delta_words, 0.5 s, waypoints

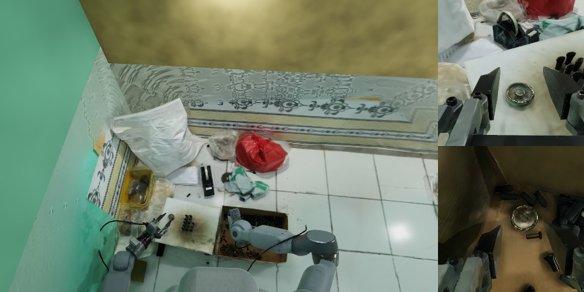R 65 1516 382, -9 93 36, 98 1 22, 45. L -264 1398 378, 56 33 76, 81 0 -59, 44. Camera 1568, 0 87 49, 100 0 0

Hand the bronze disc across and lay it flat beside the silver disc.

R right 3 down 1 away 1 tipaway 0 open 1 L left 2 up 7 near 1 tipaway 0 open 1
